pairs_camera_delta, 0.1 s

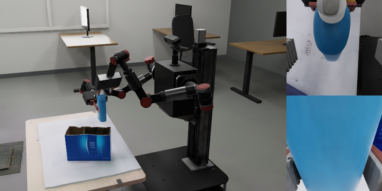R -266 74 1953, 42 58 -70, -90 16 -41, 41. L -230 -20 1855, -27 55 79, 89 -17 43, 70. Base. Camera 939, 0 -94 -34

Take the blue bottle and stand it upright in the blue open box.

R: position x=+0 y=+0 z=+0 rotation rx=+0.0 ry=+0.1 rz=+0.1 grip=-41 | L: position x=-7 y=+5 z=+5 rotation rx=+0.2 ry=+0.3 rz=+0.3 | base forward=+0 left=+0 turn_left=+0.0
